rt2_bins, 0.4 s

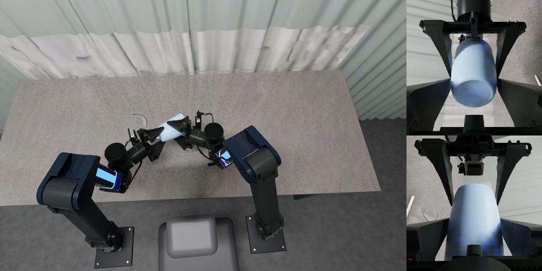R 367 51 216, 44 89 -11, 25 0 97, 72. L 345 80 222, 63 -76 -17, -25 0 -97, 65. Camera 26 -46 994, 37 -3 -93, -8 -100 0

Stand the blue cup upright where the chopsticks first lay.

0 128 128 128 128 128 128 85 129 128 128 127 129 127 0
